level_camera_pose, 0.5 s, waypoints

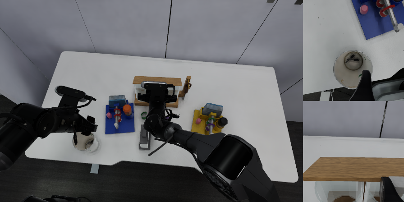R 23 661 373, 3 45 89, 100 2 -4, 30. L -217 568 192, 9 95 30, 96 0 -27, 56. Camera 858, 0 91 42, 100 0 0
R506665343503545589600502496030 L446642298509595530596500473056

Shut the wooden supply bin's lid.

R506677339504549587600502494024
